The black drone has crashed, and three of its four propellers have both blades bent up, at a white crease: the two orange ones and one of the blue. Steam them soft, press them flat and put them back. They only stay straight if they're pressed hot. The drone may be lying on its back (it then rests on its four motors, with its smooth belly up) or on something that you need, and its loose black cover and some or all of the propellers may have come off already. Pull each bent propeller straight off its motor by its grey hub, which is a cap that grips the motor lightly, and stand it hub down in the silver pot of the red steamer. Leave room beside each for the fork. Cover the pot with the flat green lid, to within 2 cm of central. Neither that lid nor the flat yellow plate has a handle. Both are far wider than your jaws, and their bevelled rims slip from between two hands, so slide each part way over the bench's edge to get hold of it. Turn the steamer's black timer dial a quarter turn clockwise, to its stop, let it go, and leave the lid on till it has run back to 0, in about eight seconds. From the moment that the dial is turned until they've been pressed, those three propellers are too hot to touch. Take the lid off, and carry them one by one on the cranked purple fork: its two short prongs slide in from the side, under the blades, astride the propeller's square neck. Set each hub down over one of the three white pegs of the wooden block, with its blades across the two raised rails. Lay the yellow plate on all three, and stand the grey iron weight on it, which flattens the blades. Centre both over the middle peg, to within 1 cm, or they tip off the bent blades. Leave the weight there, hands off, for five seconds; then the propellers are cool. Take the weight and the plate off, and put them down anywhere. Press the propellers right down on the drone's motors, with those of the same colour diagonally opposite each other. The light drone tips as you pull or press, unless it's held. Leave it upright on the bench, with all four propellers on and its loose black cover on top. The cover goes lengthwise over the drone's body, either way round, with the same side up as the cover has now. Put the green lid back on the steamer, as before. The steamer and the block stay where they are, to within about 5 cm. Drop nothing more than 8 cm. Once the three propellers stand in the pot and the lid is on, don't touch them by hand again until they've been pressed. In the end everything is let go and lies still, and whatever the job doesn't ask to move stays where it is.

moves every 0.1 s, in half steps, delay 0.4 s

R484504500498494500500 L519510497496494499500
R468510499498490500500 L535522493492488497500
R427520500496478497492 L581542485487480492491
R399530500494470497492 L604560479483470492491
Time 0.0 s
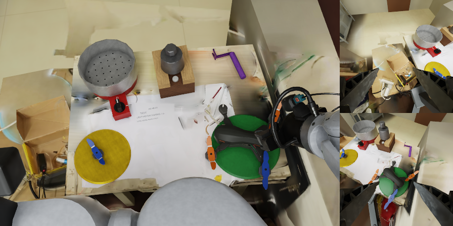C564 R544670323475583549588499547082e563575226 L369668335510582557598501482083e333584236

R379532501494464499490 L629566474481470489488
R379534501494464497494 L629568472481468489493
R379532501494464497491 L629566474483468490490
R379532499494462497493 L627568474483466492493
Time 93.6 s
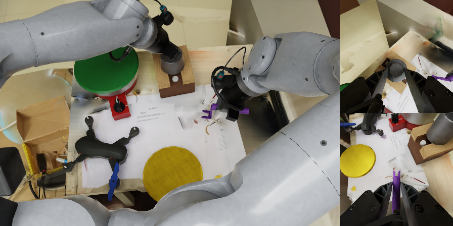C564 R516698348459591507518500598016e557580295 L487683385532589534573500432031e411598317

hold
hold
hold
hold
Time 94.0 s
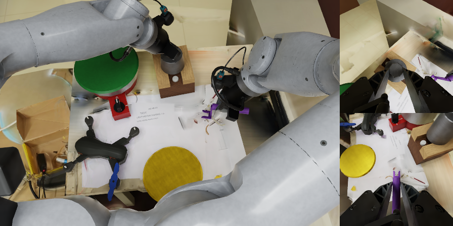C564 R516698348459591507518500598016e557580295 L487683385532588534573500432031e411598317

L500488502
L500478502
L498464488
L497450477
L493458451505500495490
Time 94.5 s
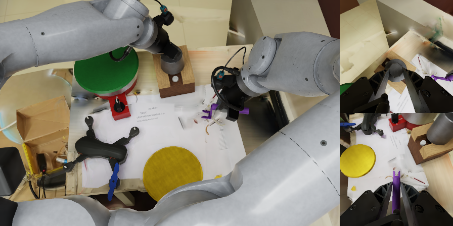C564 R516698348459591507518500598016e557580295 L487683385532589533573500431031e410597317

L486474427505500495490
L479486408
L481486406
L485488421
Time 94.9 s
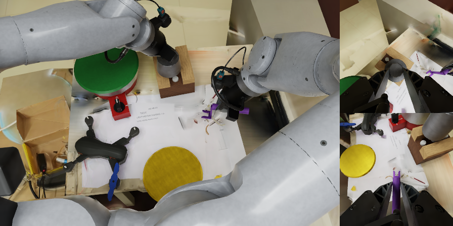C564 R516698348459591507518500598016e557580295 L484679379530589534573501432031e403594317

L486498429
L492522454
L495540475
L501554494
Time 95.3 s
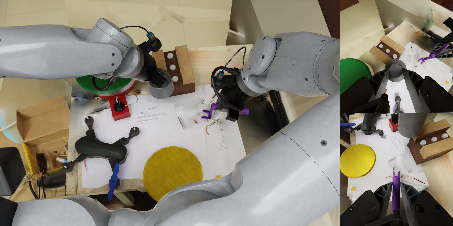C564 R516698348459591507518500598016e557580295 L478681359531589533573500432031e392592317

L506560501
L509560505e512552498
L509554505e510550497
L512538504
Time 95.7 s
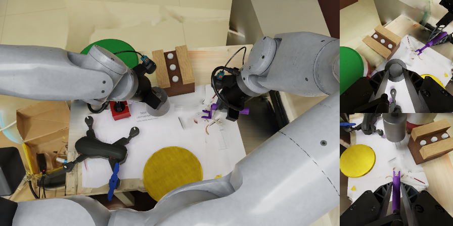C564 R516698348459591507518500598016e557580295 L476690352531589533573500431031e388596316

L514524504
L511506508
L507498505
L504498501
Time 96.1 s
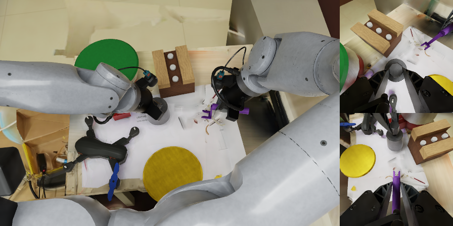C564 R516698348459591507518500598016e557580295 L476703352531589533573500432031e390603316

L504498501
L504498503
L504498503500500500514
L504498501500500500507
